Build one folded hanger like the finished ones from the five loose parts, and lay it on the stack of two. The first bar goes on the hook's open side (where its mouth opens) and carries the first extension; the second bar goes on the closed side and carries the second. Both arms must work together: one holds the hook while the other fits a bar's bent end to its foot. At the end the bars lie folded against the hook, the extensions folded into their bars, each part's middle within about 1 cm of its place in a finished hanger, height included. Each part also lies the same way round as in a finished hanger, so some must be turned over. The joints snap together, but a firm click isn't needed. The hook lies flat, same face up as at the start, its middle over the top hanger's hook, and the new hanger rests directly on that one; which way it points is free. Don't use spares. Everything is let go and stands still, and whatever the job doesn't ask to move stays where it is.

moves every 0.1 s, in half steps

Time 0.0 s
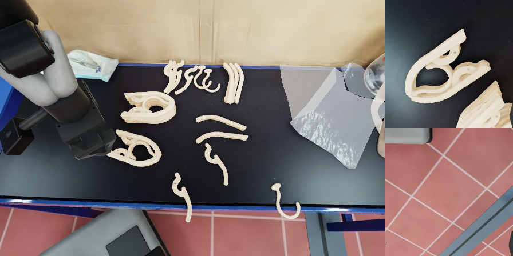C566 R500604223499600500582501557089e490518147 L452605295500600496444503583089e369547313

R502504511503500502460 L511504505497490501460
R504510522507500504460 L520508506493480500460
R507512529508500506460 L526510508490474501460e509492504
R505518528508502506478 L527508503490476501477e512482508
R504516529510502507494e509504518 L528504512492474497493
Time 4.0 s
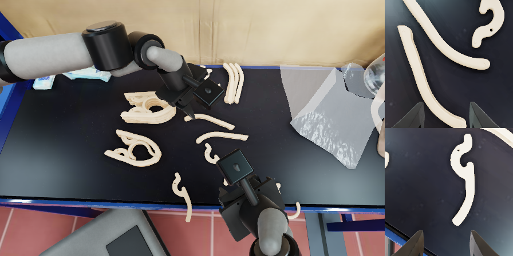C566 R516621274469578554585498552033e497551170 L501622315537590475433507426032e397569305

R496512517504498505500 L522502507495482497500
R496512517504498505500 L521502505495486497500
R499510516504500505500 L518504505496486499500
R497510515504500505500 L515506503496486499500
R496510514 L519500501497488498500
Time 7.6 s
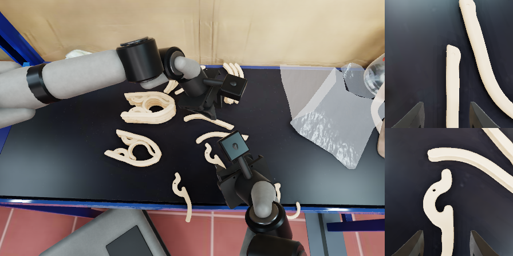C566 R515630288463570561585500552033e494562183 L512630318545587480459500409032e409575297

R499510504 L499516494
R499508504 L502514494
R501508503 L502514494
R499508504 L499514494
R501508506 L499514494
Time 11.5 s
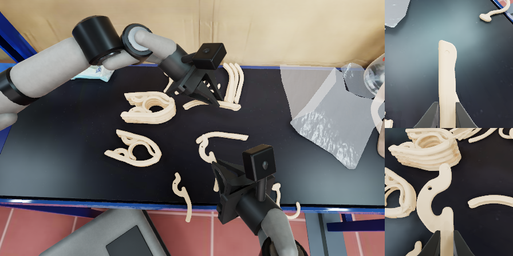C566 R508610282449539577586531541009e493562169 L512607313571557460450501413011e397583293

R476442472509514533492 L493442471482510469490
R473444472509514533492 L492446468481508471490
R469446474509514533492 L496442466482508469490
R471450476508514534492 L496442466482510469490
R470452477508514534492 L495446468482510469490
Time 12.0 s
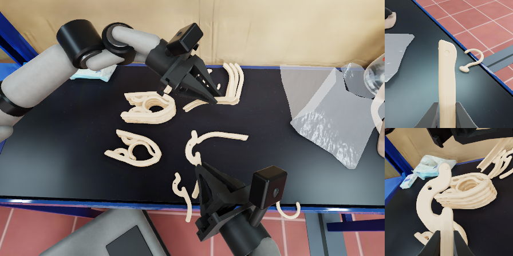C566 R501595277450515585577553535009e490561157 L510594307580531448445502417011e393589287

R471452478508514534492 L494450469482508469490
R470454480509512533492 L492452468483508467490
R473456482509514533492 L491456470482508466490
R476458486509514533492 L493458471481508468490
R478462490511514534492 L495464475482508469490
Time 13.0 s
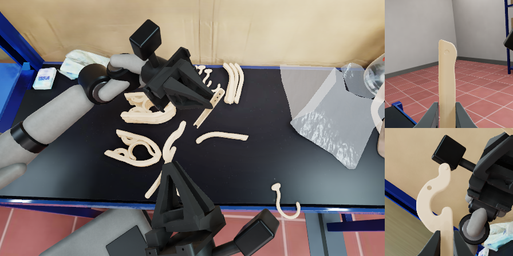C566 R492576273475475593542584534009e482562145 L507578295572471437438512423011e399597271

R499488509507510529492 L498486484485508476490
R498490511508506520492 L499490490488506482490
R502492511506506516492 L499488494491504484490
R503494509504506515492 L500490493493504486490e505496511
R504496508503506514492 L498490492494504487490e502494516
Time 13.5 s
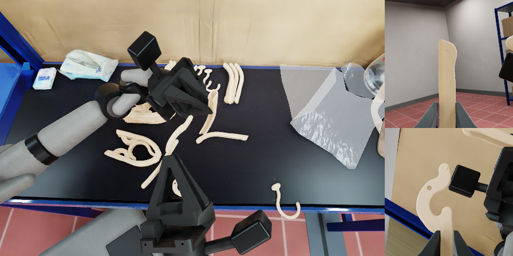C566 R492574275485466593531588537009e480566146 L507577293564455438436514424011e403597269

R504496505502504508492 L501492496498504492490
R501500506 L501494503
R503498507 L499494502
R504500508 L497492501e488496518
R506500509 L498492499e487494520
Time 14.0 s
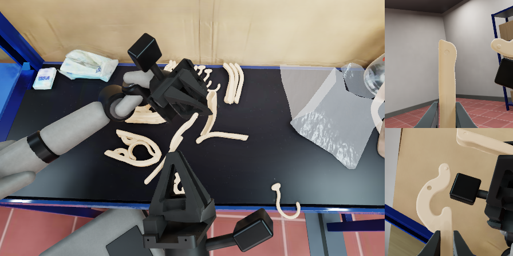C566 R493574276487465593529588537009e480567147 L507576293563453438436515425012e402596271

R506498509 L500496500
R506496509 L501496503
R505498511
R503498509
R501498506 Le488496514
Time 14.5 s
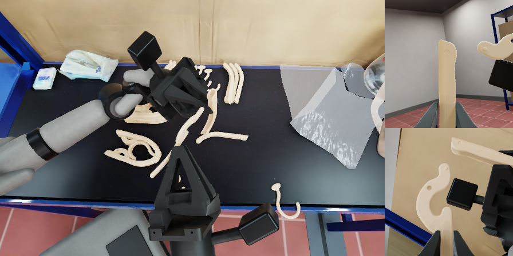C566 R495574277488465593530588537009e480568148 L507576293562453438436515425012e402596272

Le489496512
hold
hold
hold
hold
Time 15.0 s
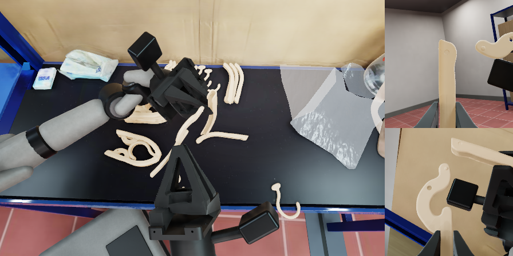C566 R495574278488465593529588537009e480568149 L507576293562453437436515425012e401595273

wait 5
R502500504
R506502506
R506500506
R504500508
R506500509
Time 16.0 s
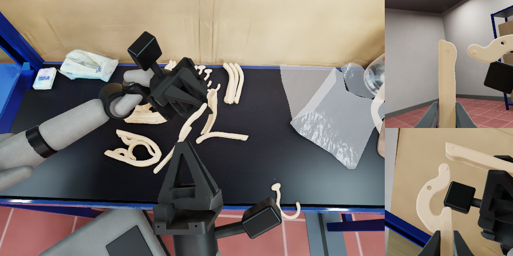C566 R496574279488466593529588537009e481569150 L507576293562453438436515425012e401595274

R504500508
R504498508
R506498509
R506498506
R504496505
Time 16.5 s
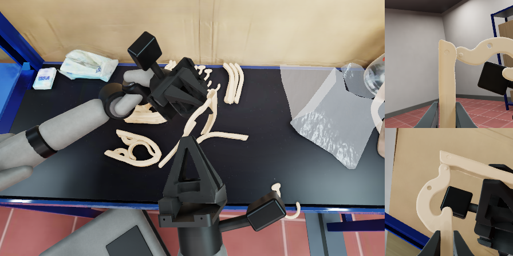C566 R497574281488466593529588537009e481570152 L507576293562453438436515425012e401595274

R506496506
R504498505
hold
hold
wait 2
R505500503
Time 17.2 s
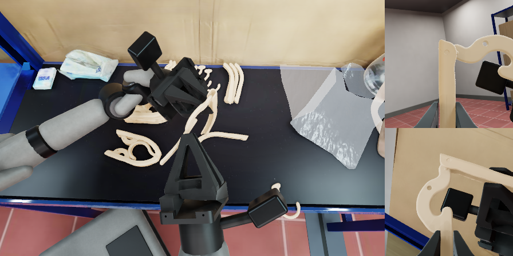C566 R498574282487465593529588537009e482570153 L507576293563453438436515424012e401595274

R506498506
R510498507
R512498508
R508498506 L498500496
R508496506 L497500493
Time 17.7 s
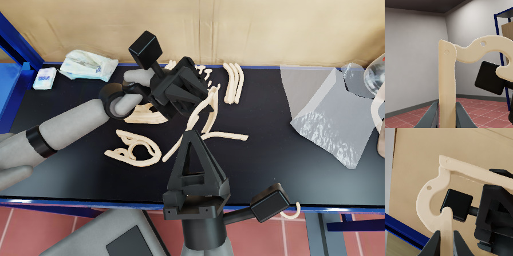C566 R498574283486466593528589537009e482570154 L507576294564453439437514424012e401595274

R512496508 L498500492
R510496507 L498500492
R509496504 L497498493
R513496506 L499498494
R511496505 L499498494
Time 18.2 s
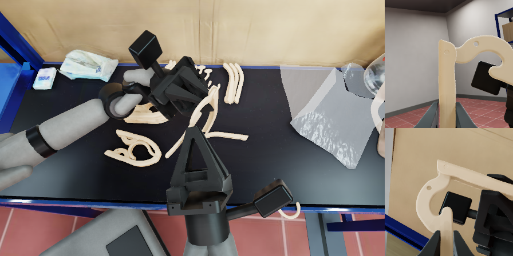C566 R499574284486466593528589537009e482571156 L507576294564453439437514423011e401595274

R509496504 L497498491
R509498501 L498498489
R509498501 L498498489
R509498501 L498498489
R509498501 L498498489
R509498501 L498498489
R509498501 L498498489
R509498501 L498498489
R507502497512502489492 L494498487491502511490
R506508494523504480492 L491498482478502519490
R509514497528504476492 L489502481472502524490
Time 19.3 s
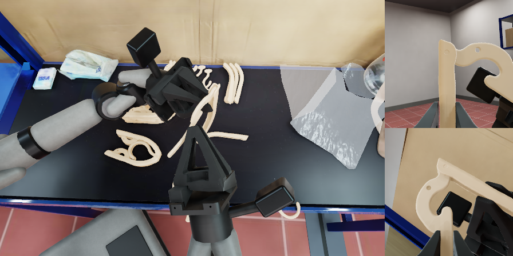C566 R500574284483458589536581546009e482573158 L507575293567453443436502423011e396596273

R511522502527502477492 L488510485471500526490
R513516509528502476492 L489504488472498524490
R515512510530504477492 L489498488471498522490
R511506505519502486492 L493498493484500513514
R507502500506502494492 L495500497495500504500
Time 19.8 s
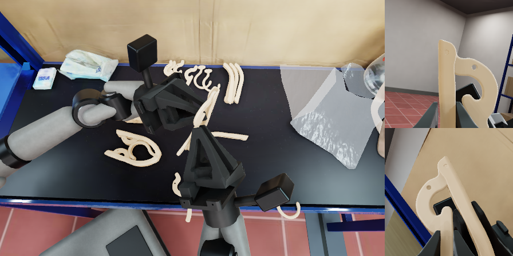C566 R501577286475444579548564560009e479580167 L505576291576455454440476424017e388598269

R507498497
R507498497 L498496496500502500493
R507498497 L499496494500502500493
R507500497 L498498496498502499495
hold
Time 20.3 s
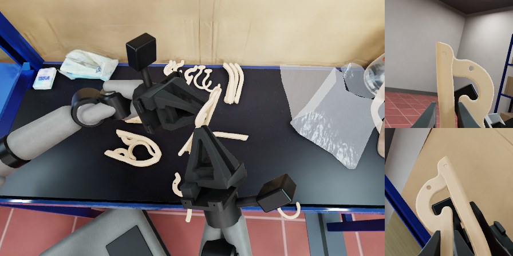C566 R502577286476444579549563560009e479580167 L505575290576454453439476424015e388598269

hold
hold
L492508504
L482512509
L476516515
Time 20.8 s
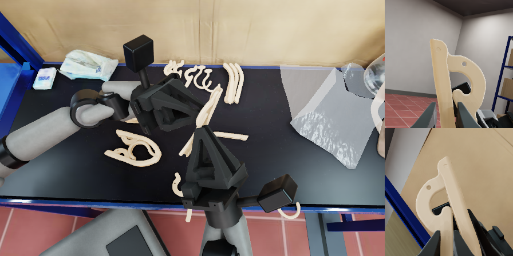C566 R502577286476444579549563560009e479580167 L503576290575453453438476426015e387598269

L477518520
L477516520
L483514518
R499508494493496488492 L482516519
R501514488488492478492 L481516521503498502500
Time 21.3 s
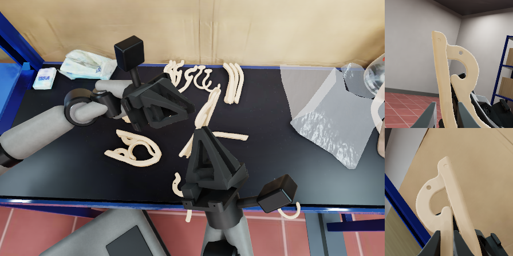C566 R502578285473447580552562559009e480579166 L498579293575454452437475426015e383598269

R503510488490492479492 L484516520
R503508488490492476492 L487514520507496512500
R498516489487490469492 L486516522512494518500
R499524490485488466492 L488516525516492523518
R499524494485486466492 L493518522515492524518
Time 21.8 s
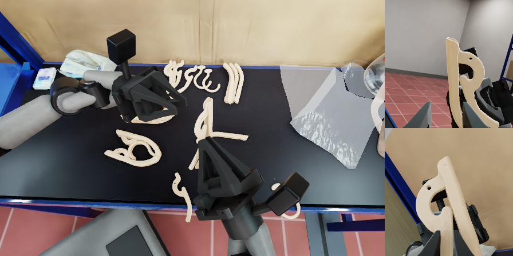C566 R503583283456466583564554555009e485573165 L494582297580466451442474423026e378596272

R496526499483486467492 L497518522515494524510
R493528500483488467492 L499518523516494523500
R493518500491492482492 L499512519512494515500
R494518501492492483492 L502504518511494512500
R493528503488490478492 L505508521513494516500
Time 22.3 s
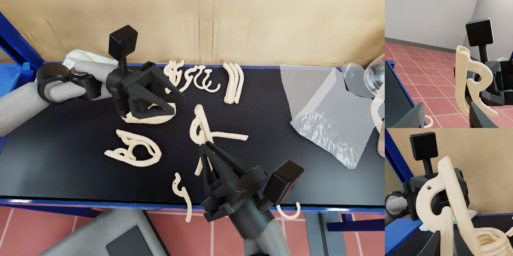C566 R503589283446487583571545554009e489568166 L494586300586483451448471419031e375594276

R493520503490490479492 L505506521514494514500
R493514507492490480492 L507504519513494513500
R489522509490490479492 L508506520512494515500
R490524508490490479492 L507506522513494516500
R492524509491492482492 L510504521514494514500
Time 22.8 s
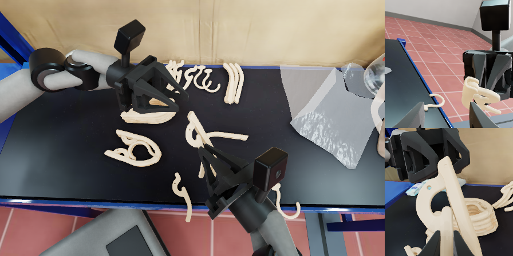C566 R503595285440506580576535555009e491565169 L495588302588497452453472416031e374591281

R493526510490492479492 L510504521514496514500
R491528511490492479492 L511504519513496513500
R494516508494494487492 L509500516511496509500
R497516508493496488492 L508502513511494509500
R497526508491494484492 L510508514511494512500
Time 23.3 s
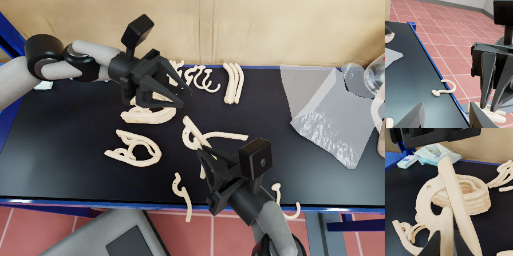C566 R502602286438520576578528556009e493563172 L497590305588509454458473413031e375589285

R495530511491494482492 L510506514511496512500
R495522511492494483492 L509502516511496509500
R494522508493496486492 L510504514511496509500e503482524
R496524509492496483492 L513506513511496509500e505482525
R497530508491494482492 L512506515511496512500
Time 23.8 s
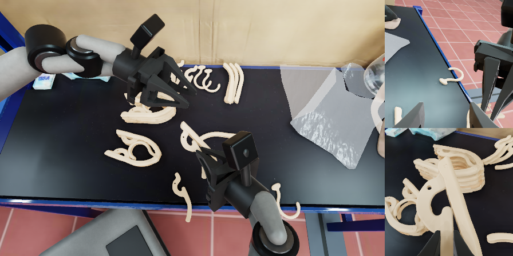C566 R501609288439535571579520558009e494562175 L499591306587520456461475412031e376586289

R496528509492494483492 L510504517511494512500
R498526511493496486492 L510508517511494512500
R496528509493496486492 L512508515511496509500
R494530508491494484492 L512506515511496509500
R497528508492494483492 L512506518511494509500
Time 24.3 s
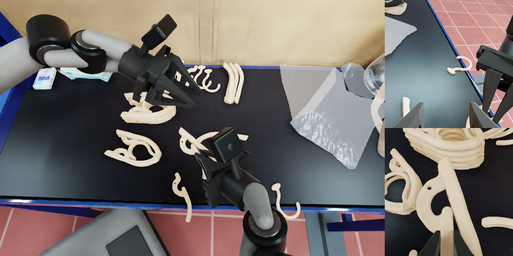C566 R501616289442548565579513560009e494561179 L501593307586530458464476410032e378583293

R497518508496496488492 L508506517509494508500
R498520506495498489492 L508506517509496508500
R499528504493498486492 L509510516511496509500
R497530505493496486492 L510508517511494509500
R496526507493494486492 L509508518511494509500
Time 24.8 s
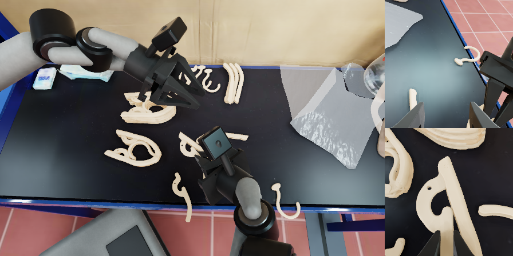C566 R501623290446558561578507562009e494561181 L503595307584538461467478408032e380581296

R498526506494496487492 L509508518509496508500
R498524506494496487492 L509508518509496508500
R499528504494496487492 L508508517511494509500
R498530503494496487492 L509508516511494509500
R498530503493496486492 L509506516509496508500
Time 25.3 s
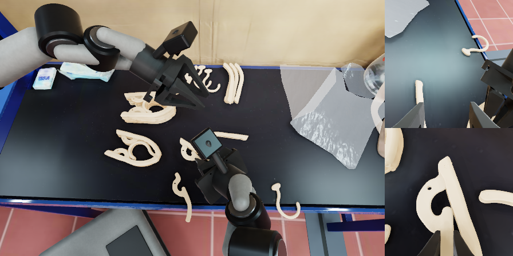C566 R501630290451567556576502565009e494562185 L505598308581546464470480407032e383579298

R497528505493496486492 L510506517509496508500
R498516506497498491492 L508504517508494506500
R499514504 L512510515511494509500
R502520501 L516520516515494517500
R500516500 L516512516513494513500
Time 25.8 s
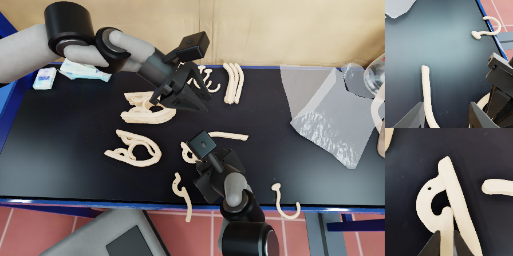C566 R501635290454571553576500565009e493562187 L506602308576557468473482405032e387577300

R496506502500500500514 L518504517513494509500
R497498505500500500505 L516516516514494514500
R499498504 L514516512511496512500
R499486502 L514504514510496507500
R499476497500504500500 L512506515510494507500
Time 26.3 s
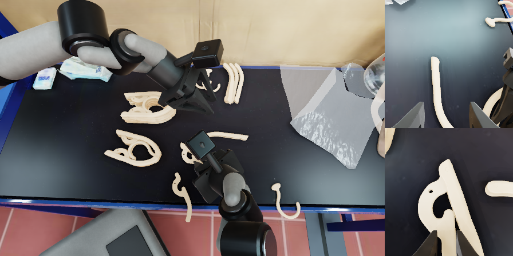C566 R500635290454570554576500565013e493562187 L509606309570566474477487404032e392574302

R499466497500506500500 L511510509510496507500
R503468492501508498500 L509510511508496506500
R499472490498508499500 L508508513510494507500
R497482491 L508504513508496506500
R499484487500506500500 L509506508507496504500
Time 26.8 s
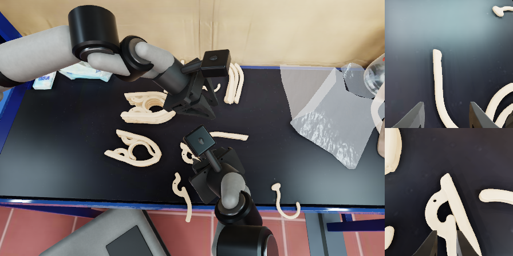C566 R500628290457570557579499561013e495559182 L510609309566571477479489403032e396573302

R499482480500510500500 L508510513510496507500
R495484472498512499500 L510516507511496509500
R495484472498512499500 L511512509511496509500
R496488478500508500500 L510506514508496506500
R497494476499506502519 L509506511509496504500
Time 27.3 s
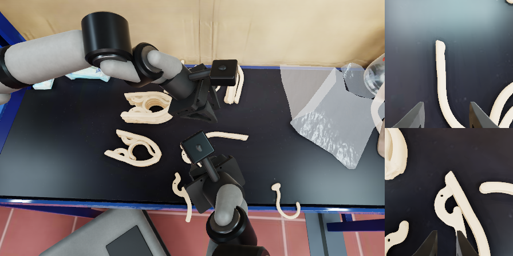C566 R500623285463570561584498554017e495556174 L511614309561577481480492402032e400572302

R494500469497508501519 L506510509508496506500
R489502466497510501512 L506512506508496506500
R488504463499510502500 L508512510510496507500
R490502464499508502500 L508512510510496507500
R491502470497506501500 L507506507508496506500
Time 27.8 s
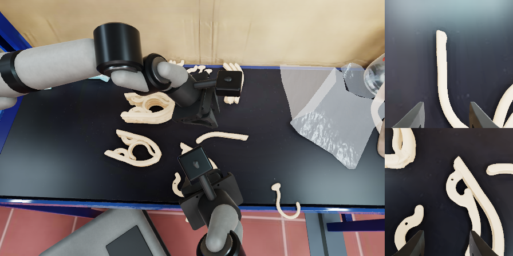C566 R499622278468570564588498547032e495554167 L511618308556582485482494402032e403572302

R491504474497506501500 L506504509508496503500
R491506474499506502500 L506504509508498503500
R491510474 L505506511508498503500
R491510474499504502500 L505502511506496502500
R490506479 L505500511506496502500
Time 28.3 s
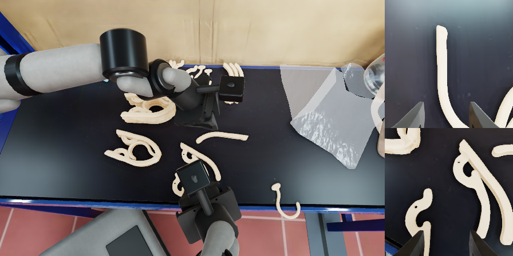C566 R498623273471571565590498543032e494553162 L511620307553584487483496402032e405572301

R490506483499504502500 L505502511506498502500
R491506484 L505504511506498502500
R488504485 L505500511507498500500
R490504486499502502500 L506498509507498500500
R492504487 L506498509506498502500
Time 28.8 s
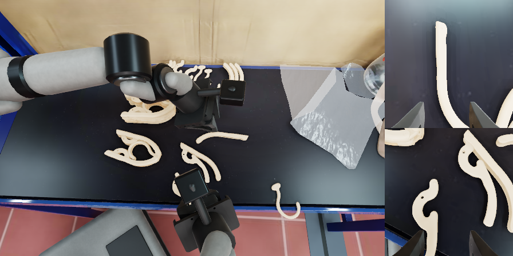C566 R498624270472571565591498541032e494552160 L511622307551585489483497402032e406572301

R491504489501502503500 L505498511504498501500
R491504489 L505500511506496499500
R489502488 L505500511506496499500
R491502489499502502500 L505500511506498502500
R491502489 L502502511506498502500
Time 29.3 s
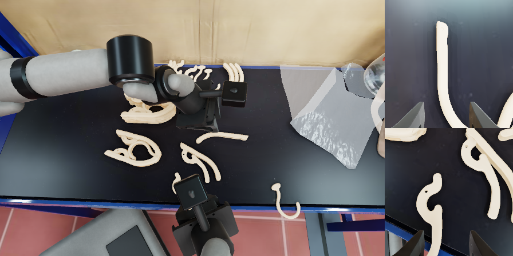C566 R497624268473570566592498540032e493551158 L511623307550586490484498401032e407572301

R491504489499502502500 L502504508
R491504489 L506498509
R490504486499502502500 L506498509504498501500
R489502488501502503500 L505500511506498502500
R491502492 L503500509
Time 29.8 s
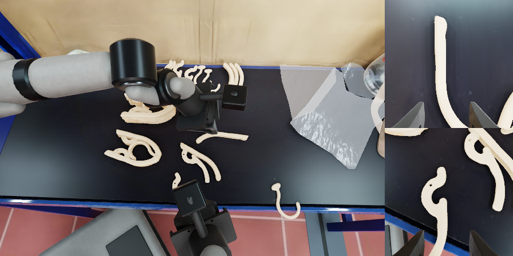C566 R497625266474571566592499538032e493550156 L511624307549587490484498401032e407572300

R493502496 L505494511
R494500498 L504494512
R494500498 L505494511
R494500498 L505494511
R494500498 L504496508
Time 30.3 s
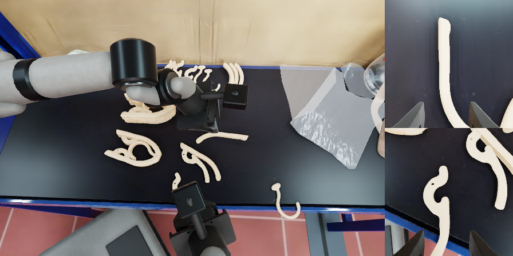C566 R497625265473570566592499538032e493550156 L511624308549587492484500401032e408572300

R496500499 L501498506
hold
hold
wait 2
R497506505 L510508499
R496512509 L518516498
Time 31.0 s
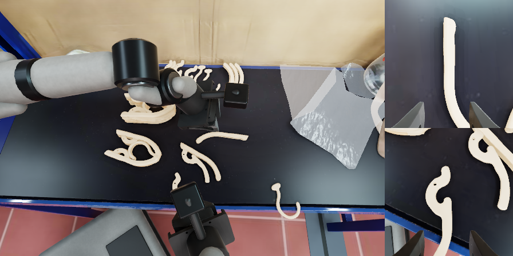C566 R496625266473570566592499538032e492551156 L512625309548587493485501401032e409572300

R495516511 L522518493
R497518512 L524514490
R499516512 L522512493
R501514510 L519512493
R499512509 L517510492
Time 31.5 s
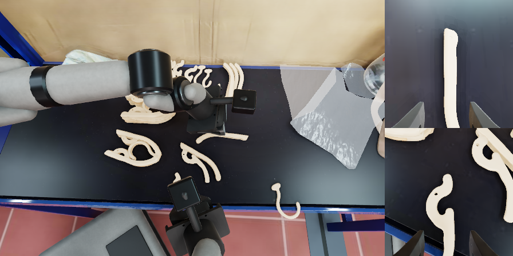C566 R494628268473569567592500538032e492554158 L516629308548587494485501401032e413572298

R501512506 L514506493
R502514504 L510508492
R502516504 L508510496
R502516504 L506514494
R502514504 L504512493
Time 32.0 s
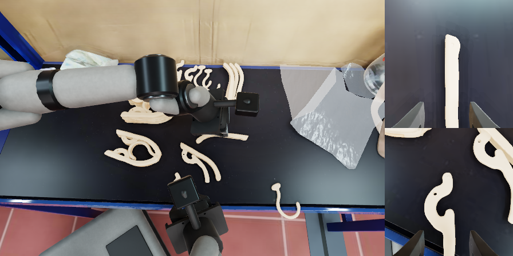C566 R494630269473570566592500538032e492556160 L518631308549587494486501401032e415572297

R503514502 L506510492
R503512502 L506510492
R502510504 L504512493
R502510504 L504510493
R502510504 L504510493
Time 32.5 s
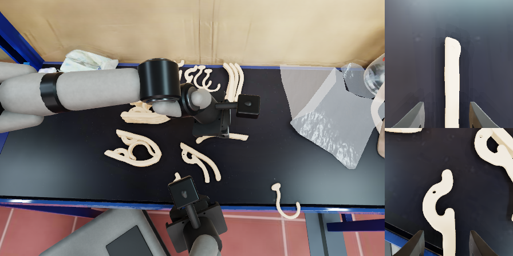C566 R494632269473570566592500538032e492557160 L519633308549587494485501401032e416572296

R502512504 L504510493
R502510504 L504512493
R502510504 L504512493
R503510502 L504512491
R503512502 L504510491
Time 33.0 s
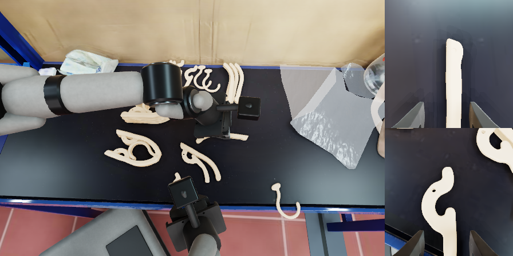C566 R494635269473570566592500538032e491558161 L519635308549587494486502401032e416573295

R503510502 L504508491
R503506502 L502506494
R505502503 L502504494
R505502503 L502502494
R505502503 L502502494
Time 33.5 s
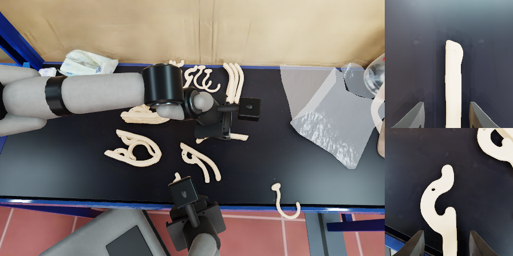C566 R494636270473570566592500538032e491559161 L520636308549587494485502401032e417573295

L501502491
L502502494
hold
hold
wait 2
R502502501500498500500 L499504497500500500493
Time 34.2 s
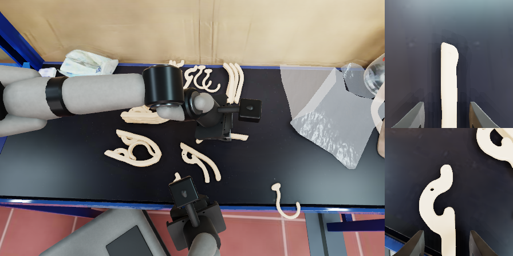C566 R494636270473570566592499538032e491559162 L520636307549587493485501401030e417573295

R502506501 L498508496500500500493
R502506501500498500483 L499512497500500500485
R500506500500500500483 L498514499500500500490
R498506499500500500491 L497510501500500500495
R498504499 L498504499
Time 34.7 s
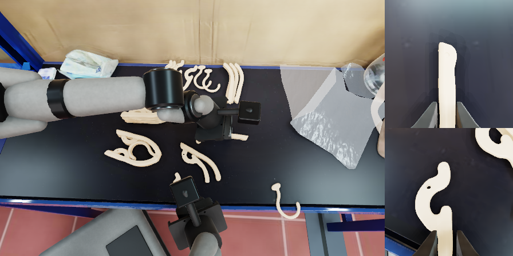C566 R494637270473570566592499539014e491560162 L520637307550587493484501401013e417573295

R498504499500500500487 L498502499500500500486
R498504499500500500486 L498502499499500502486
R498504499500500500492 L497502501499500502489
R499504497499500502492 L497504501499500502489
R499504497499500502492 L497502501500500500489
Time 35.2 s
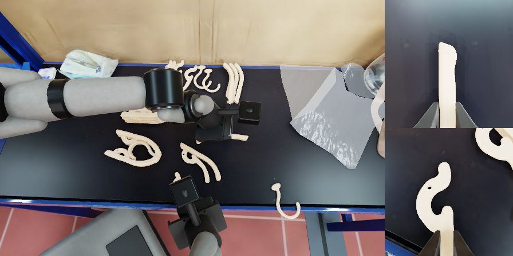C566 R494637270473570566592499539009e491559162 L520637307549587493484501401011e416573295

R501476491503502509492 L497466501497502491490
R503446485507506519492 L497428498493506481490
R505424482511508527492 L494410501490510472490
R504418486515510532492 L489416509490510469490
R501422488515510534492 L486424503486510467490
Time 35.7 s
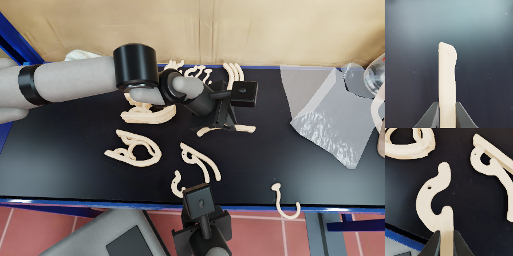C566 R495624267464558574593516533009e491554155 L521619305566573482476498403011e406574299

R495426489515510534492 L483430493486512467490
R489428491514510536492 L483430493486512467490
R487426494514510536492 L481432492486512467490
R489426498517510536492 L480436491487512465490
R488426499517508536492 L479440488487514465490
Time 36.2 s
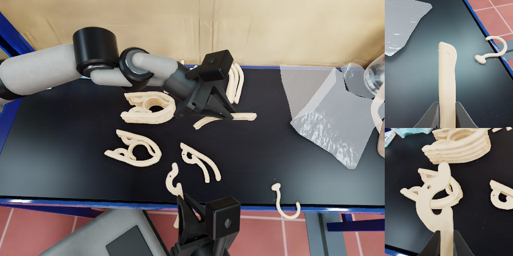C566 R493607266458534584587542527009e490549149 L517601302582547466464496407011e392578299

R488430499515508534492 L479446488486514467490
R489430502515510534492 L479446488486512467490
R489432505515510534492 L481448485487512465490
R488436507515510534492 L481450485487514465490
R490438508518510534492 L480454487485514466490
